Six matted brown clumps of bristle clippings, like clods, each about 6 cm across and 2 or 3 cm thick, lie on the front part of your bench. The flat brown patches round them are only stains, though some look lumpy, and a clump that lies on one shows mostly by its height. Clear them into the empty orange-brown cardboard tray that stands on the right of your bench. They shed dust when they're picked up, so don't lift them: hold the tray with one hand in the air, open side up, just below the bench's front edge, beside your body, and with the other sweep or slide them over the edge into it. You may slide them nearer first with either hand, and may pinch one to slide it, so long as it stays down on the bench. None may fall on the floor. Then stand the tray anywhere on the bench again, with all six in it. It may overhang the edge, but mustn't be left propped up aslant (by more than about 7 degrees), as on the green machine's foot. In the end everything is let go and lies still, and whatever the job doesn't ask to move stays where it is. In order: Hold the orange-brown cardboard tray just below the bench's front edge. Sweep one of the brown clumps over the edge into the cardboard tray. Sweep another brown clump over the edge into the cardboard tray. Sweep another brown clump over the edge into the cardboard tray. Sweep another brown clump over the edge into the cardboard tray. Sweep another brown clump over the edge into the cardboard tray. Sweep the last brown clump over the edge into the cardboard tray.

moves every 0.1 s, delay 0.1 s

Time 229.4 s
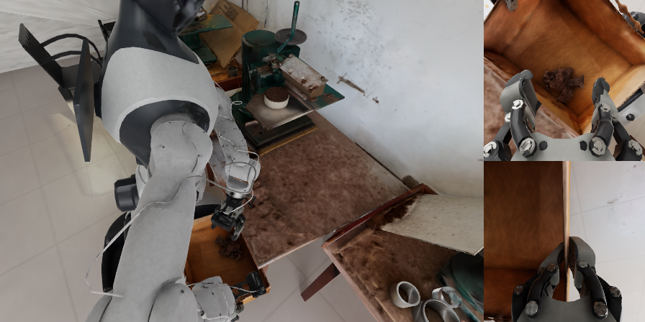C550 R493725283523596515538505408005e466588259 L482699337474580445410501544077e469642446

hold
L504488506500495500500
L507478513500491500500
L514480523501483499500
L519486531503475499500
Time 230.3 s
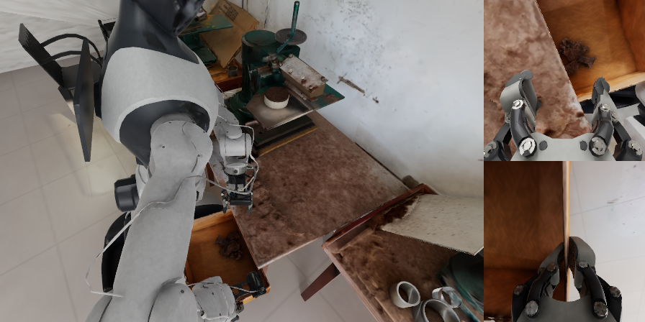C550 R493725283523596515538505408005e466588259 L495691359508584447401501487077e458645465

L506496542503479501500
L501496546502486501500
L493499559503491501500
L484499567503494501500
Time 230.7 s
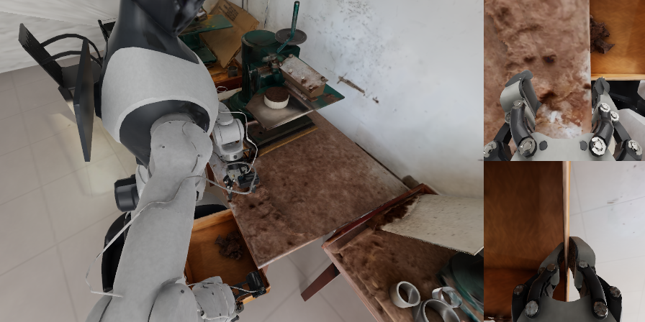C550 R493725283523596515538505408005e466588259 L496690376518586453406501465077e449645475

L479499571503496501500e454480551
L476499569503497501500e450473548
L474499568502498502505
L473499568502500502505
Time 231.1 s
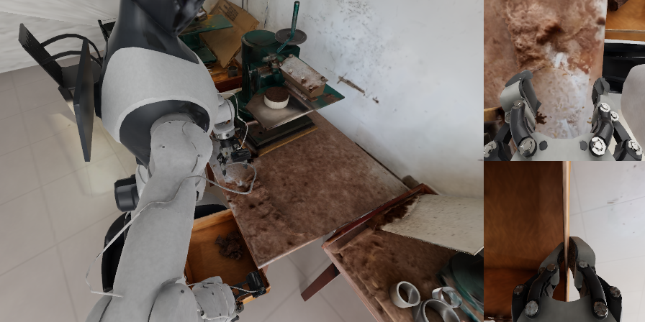C550 R493725283523596515538505408005e466588259 L488690404520589458408501460078e431635496

L474500570503499501507
L473500570503499501505e454437532
L472500570503500502506e458432524
L471501570503500502500
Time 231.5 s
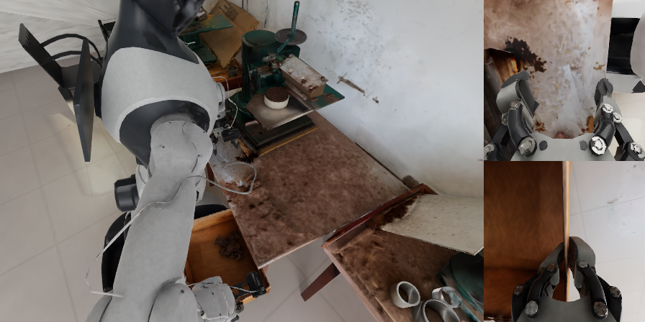C550 R493725283523596515538505408005e466588259 L478690432519590460408501460086e414611511

L472501569503499501506
L473502569504499502500
L479502555504499502500
L485502540503499501500
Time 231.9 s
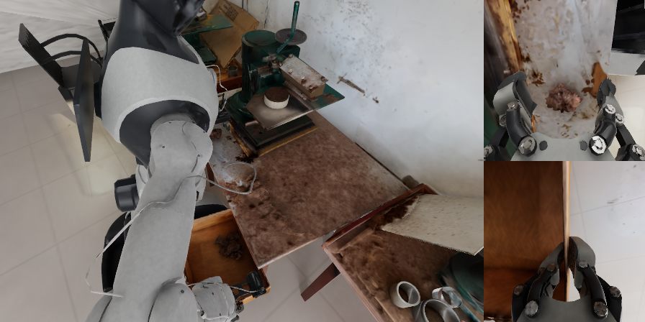C550 R493725283523596515538505408005e466588259 L467690461518592464408502460091e405583515

L490502519
L495502507
hold
hold
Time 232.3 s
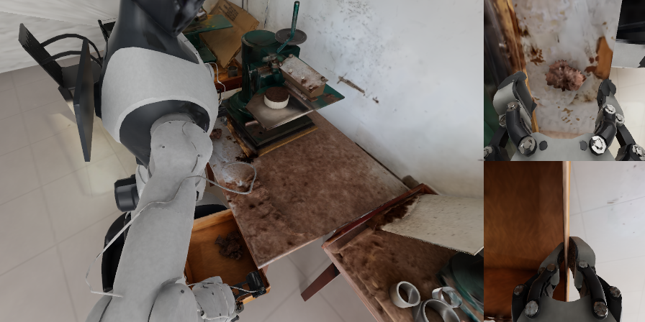C550 R493725283523596515538505408005e466588259 L465690466517592465409502460091e404579515

hold
L499510499
L500519499
L500524499
L500524500
L499514500500500501460
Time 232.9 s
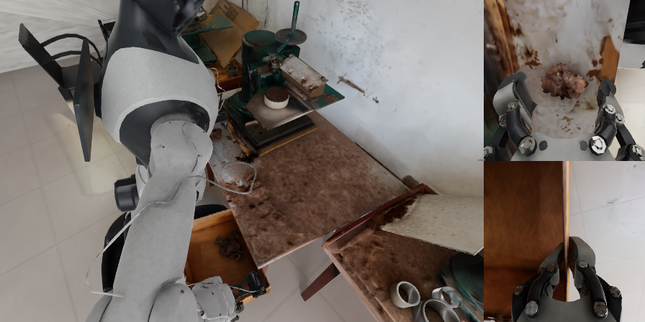C550 R493725283523596515538505408005e466588259 L465697465517592465408502460091e405584515

L500505500500500501460
L501501500500500500461
L501500501500500500479
L501500501500500500489
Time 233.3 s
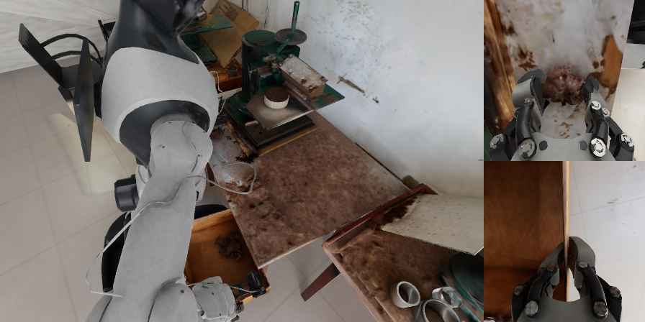C550 R493725283523596515538505408005e466588259 L465700465516592464408501460050e405587515

L501500501500500500492
L502500501500499499492
L501500500500500500492
hold
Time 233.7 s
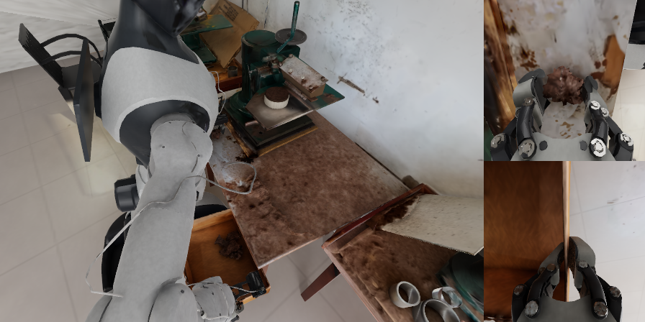C550 R493725283523596515538505408005e466588259 L465700465516592464408501460049e405587515

hold
hold
hold
L505499489
L509498478
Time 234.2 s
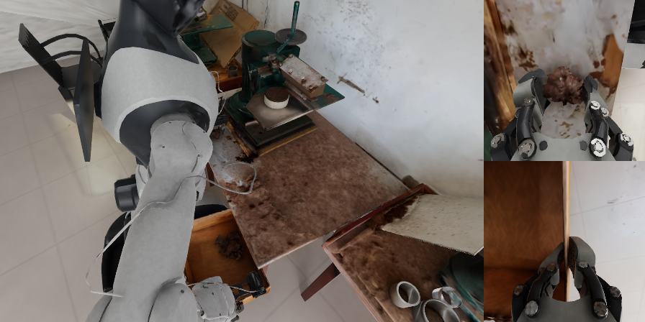C550 R493725283523596515538505408005e466588259 L465700465516592465408501460049e405589515

L515497460
L518498452
L519497446
L519498447
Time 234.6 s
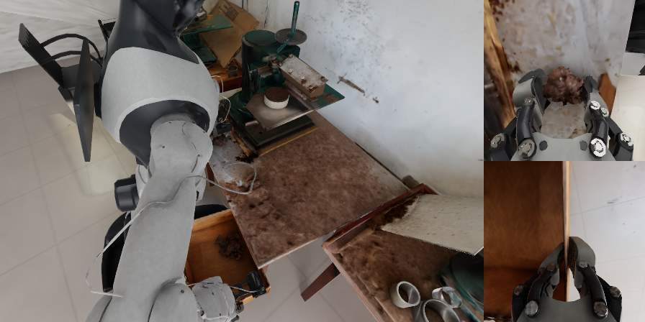C550 R493725283523596515538505408005e466588259 L472700448516593466409501460049e409604513

L518498447
L518498447e512555475
L519498447499502499490e514554470
L518499448498502499490
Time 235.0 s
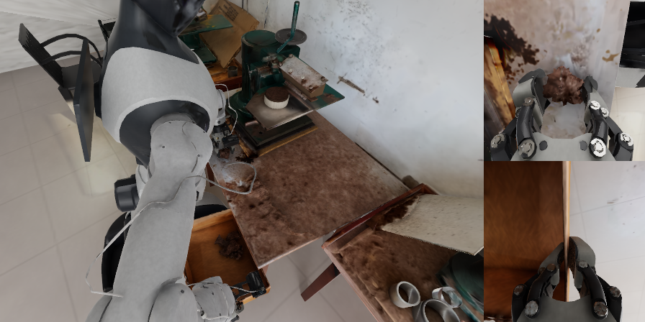C550 R493725283523596515538505408005e466588259 L479700427516593466408501461049e415624504

L518499450498503500490
L519499451500503500490
L520499450500504499490
L519499449499504499490e527531458
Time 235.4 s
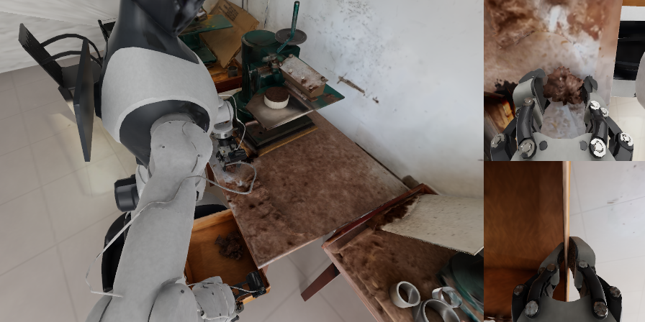C550 R493725283523596515538505408005e466588259 L486700410515592465407501464049e424639492

L519500451499506500490e529525458
L517500450499508500490
L518500452500511500490
L517500451500513500490
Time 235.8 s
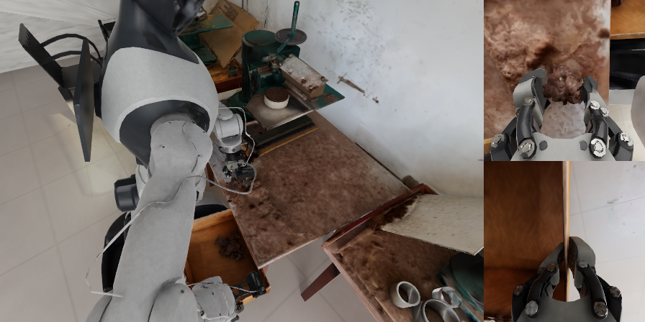C550 R493725283523596515538505408005e466588259 L494700390512592462404501473048e437649476

L518500452500513500490
L517501452501514500490
L516501455501512499490
L514501457500510499490
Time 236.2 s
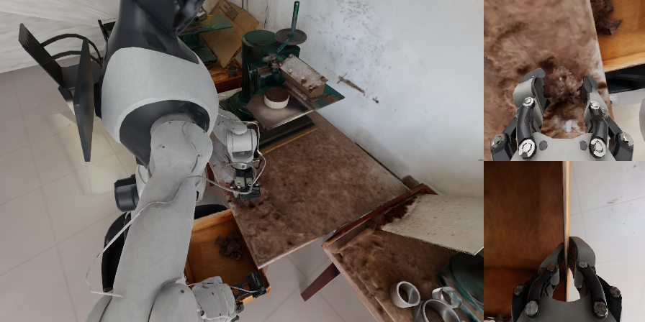C550 R493725283523596515538505408005e466588259 L502700368504592461400501493048e454649458

L508501458500511500490e530489467
L504501458501511500490e528486466
L491500465499517500490
L477500472496523501490
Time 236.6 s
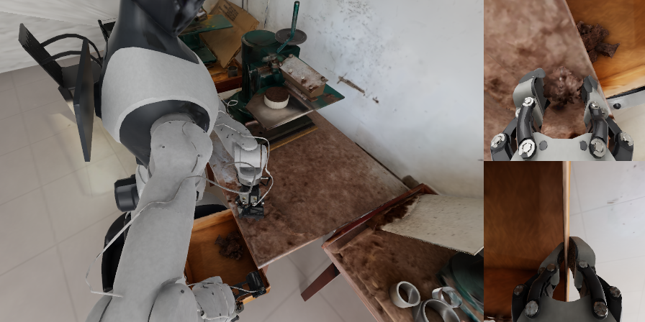C550 R493725283523596515538505408005e466588259 L502699350496591459401501512048e463645446

L471501480496522501490
L469501483496520501490
L469500486493514502517e511492507
L471499489490508504517e509494515
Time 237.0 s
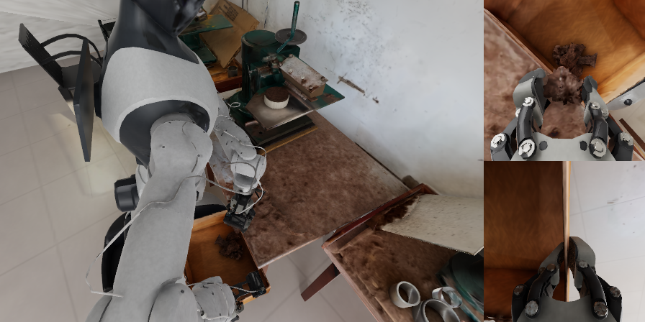C550 R493725283523596515538505408005e466588259 L492699343483588456407501537050e466644442

L475500495491506503537
L475500494491505504527
L483500496494503503515
L493501500e505497505
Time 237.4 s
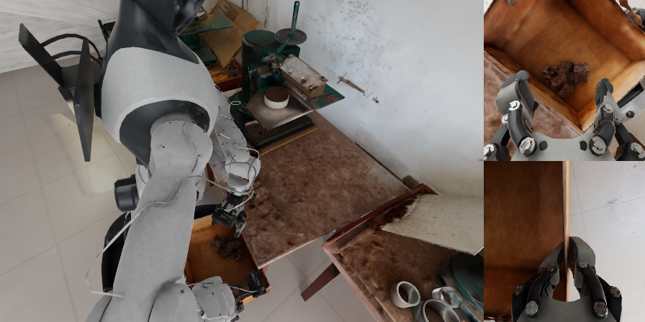C550 R493725283523596515538505408005e466588259 L482699340474580446410501544087e467643447

L497500500e507495503
hold
hold
hold
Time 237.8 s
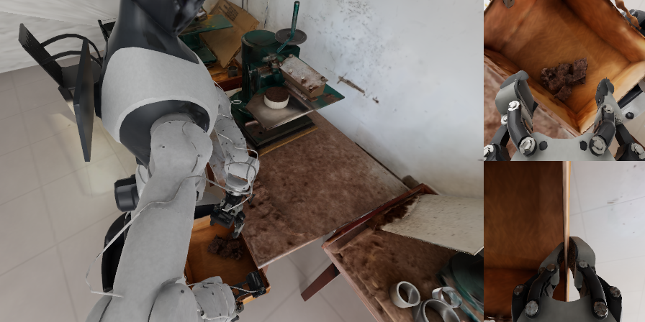C550 R493725283523596515538505408005e466588259 L482699340474580445410501544087e468642449

hold
L502489506500496500500
L505479512500492500500
L514480522501482500500
L520486530502475500500e483506536
L521492536502472500500e477507535
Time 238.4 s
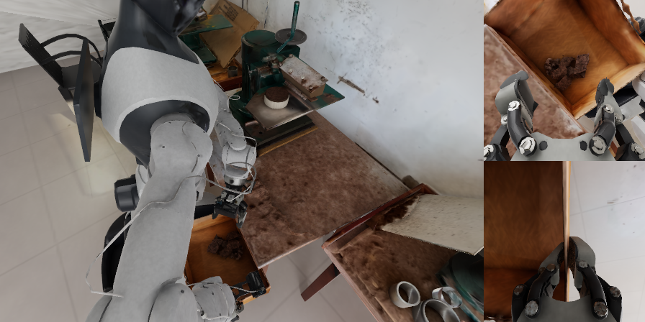C550 R493725283523596515538505408005e466587259 L487693349488581443402500521087e463644458

L522494537502471500500
R491500494 L518496538502471500500
R481500488 L515495537502472500500
R471498481 L506495541502480501500
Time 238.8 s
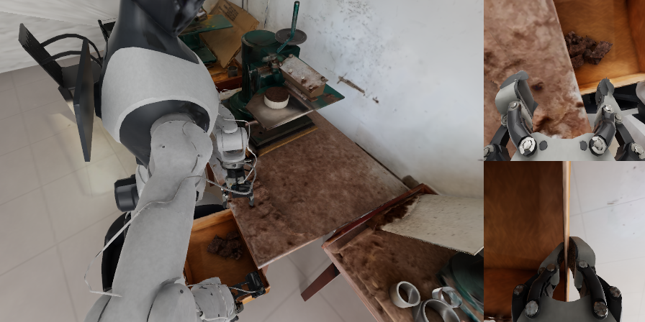C550 R491725282524596516539506408005e464586260 L495691365513583446403501478087e453646471

R469496480 L501494546501487500500
R478478483 L492494558500492500500e459491543
R487461487 L481493565499495500500e449482551
R498449491 L477494569499496500500
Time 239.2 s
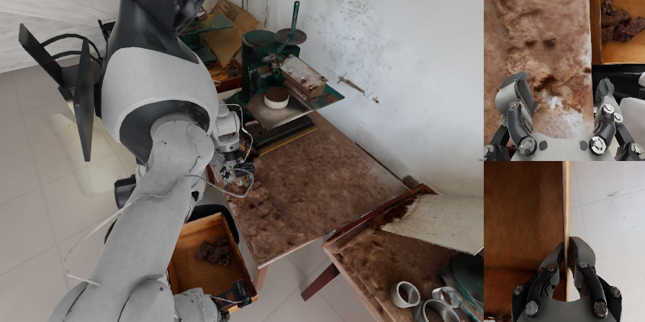C550 R482716275523596516539506408005e456577262 L492689388520583449406501465087e438640487

R501445492 L476493568500497500500
R503444493 L477493568500497500500
R503444493e485448527 L477493566500497500500e450442539
R505444494e490450531 L482496552e462452525
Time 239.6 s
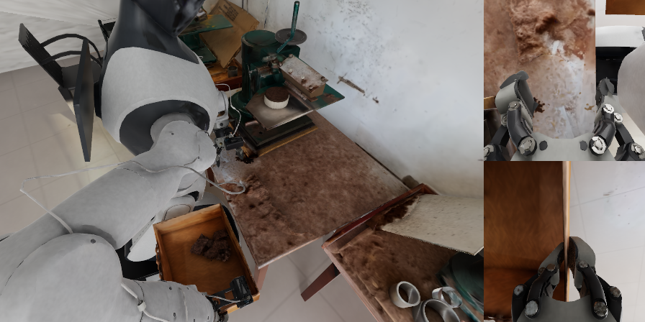C550 R482697274523596516538506408005e447560269 L484686412523582448407501462087e422626505

R507444494499499500496 L486498536
R523456502 L493499518
R538468509499499500496 L498500506
R549482520
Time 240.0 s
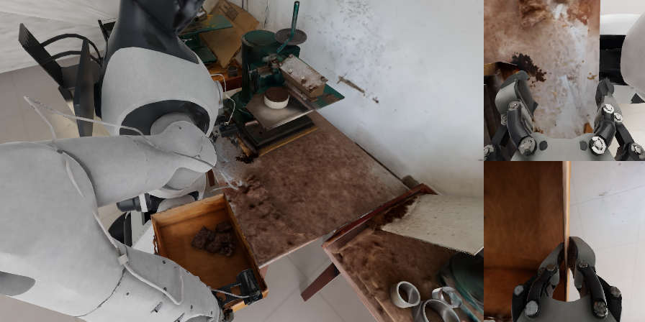C550 R491676274522596516538506408005e445545278 L479685424523583449408502461087e412612511

R551492521499497499496
R552496525500497499496
R552495526
R552494527
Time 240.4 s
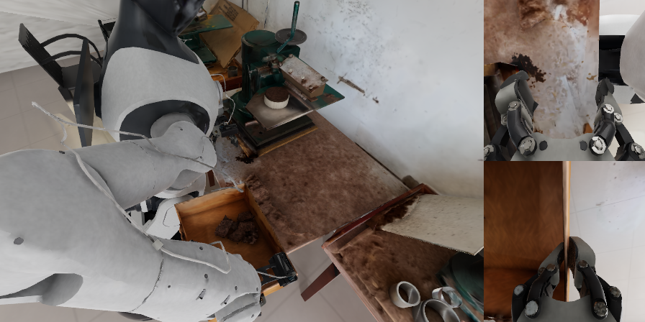C550 R511674283522596515539506408005e452548274 L479685424523583449408501461087e412612511

R552493527
R550493531
R548494535
R540495541
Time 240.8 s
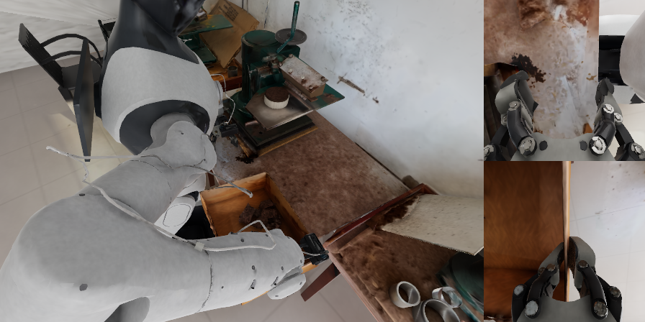C550 R531671295522596515540505408005e462558267 L479685424523583449408501461087e412612511

R533496545
R524497549
R519498552
R515506550
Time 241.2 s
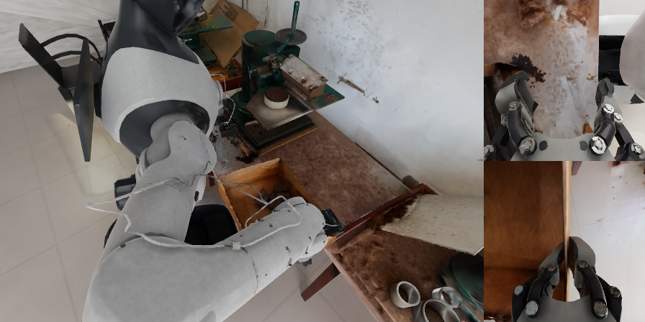C550 R541671310523596514539504408005e473569263 L479685424523583449408501461087e412612511

R514512546
R508525527
R504535512
R499533501
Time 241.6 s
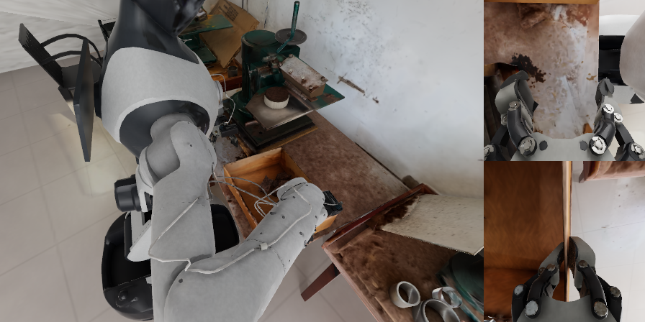C550 R546680325524596516541505409005e485584263 L479685424523583449408501461087e412612511

R498524500
R500516500
R500513500
R500507500
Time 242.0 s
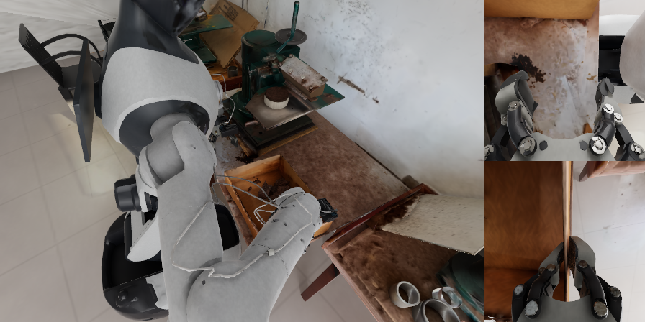C550 R545687325523596516541505409005e488588263 L479685424523583449408501461087e412612511

R499503499
hold
hold
R500501499500500500540
R500501499500500500540
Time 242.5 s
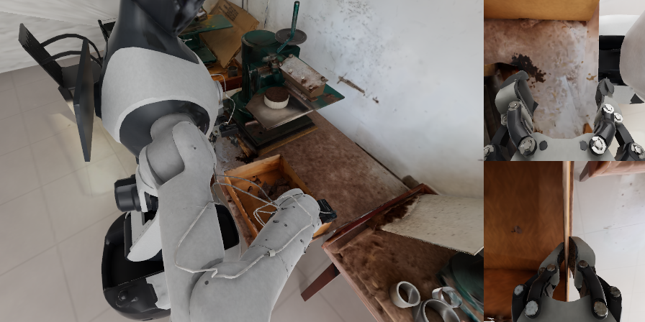C550 R545688325523596516541506409009e488589264 L479685424523583449408501461087e412612511

R500500499500500500531
R500500499500500500511
hold
hold
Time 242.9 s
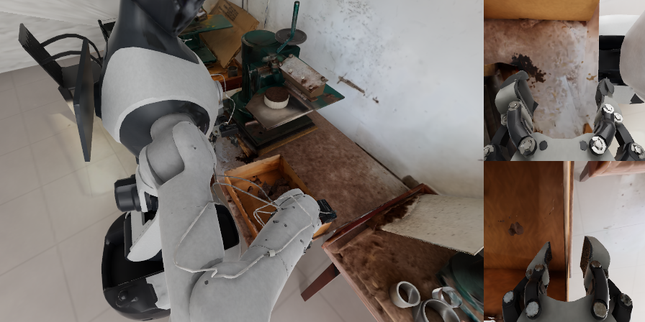C550 R545688325523596516541506409044e488588263 L479685424523583449408501461087e412612511

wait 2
R501490500
R502480500
R504466502
R504459502
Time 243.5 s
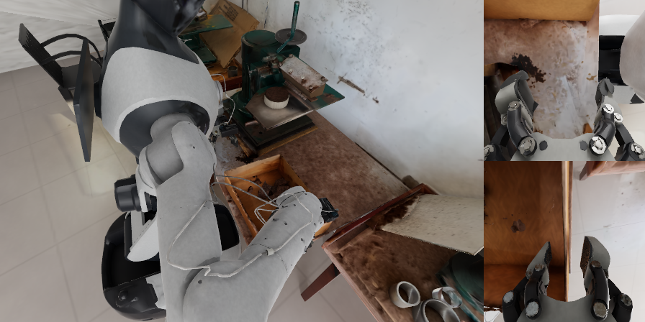C550 R545681324522596516540506409044e486586263 L479685424523583449408501461087e412612511

R505462503
R505469503
R503483502
R503494501
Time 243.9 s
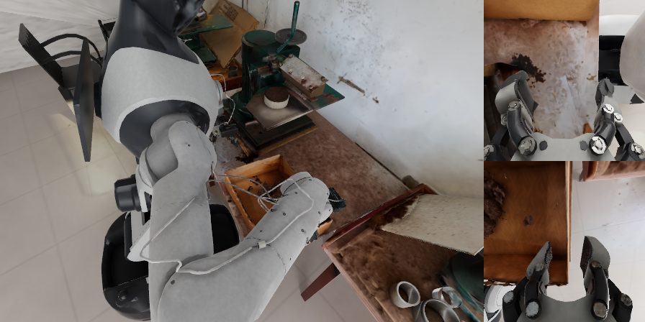C550 R546670325523596516541506409044e484582262 L479685424523583449408501461087e412612511

R500499501
hold
hold
hold
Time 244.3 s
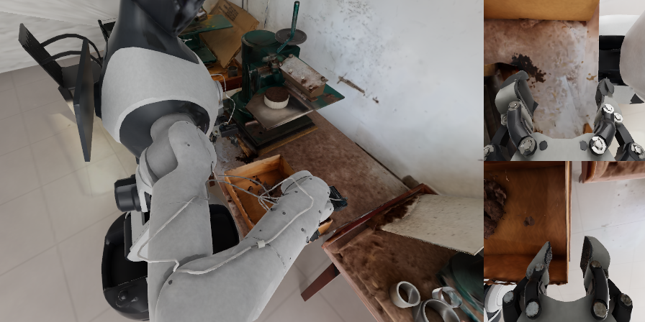C550 R546670325523596516541506409044e483582262 L479685424523583449408501461087e412612511

hold
hold
hold
hold
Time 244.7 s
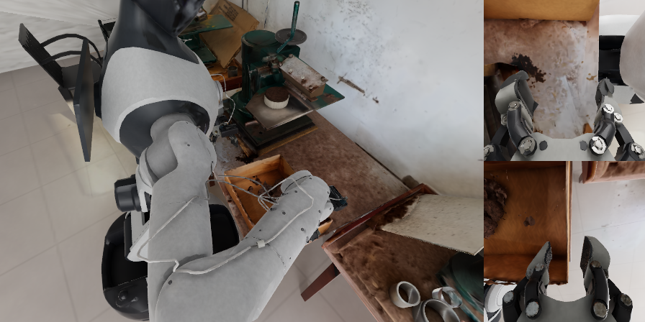C550 R546669325523596516541506409044e483582262 L479685424523583449408501461087e412612511

hold
hold
hold
hold
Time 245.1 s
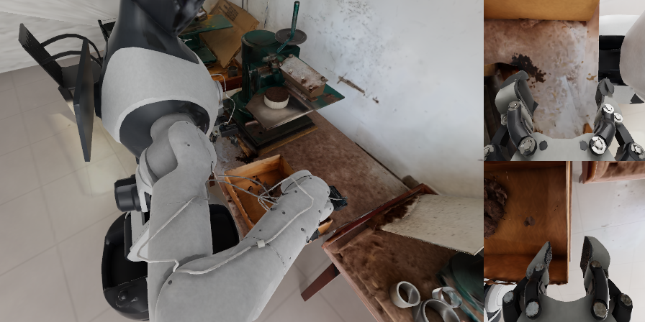C550 R546669325523596516541506409044e483582262 L479685424523583449408501461087e412612511

done
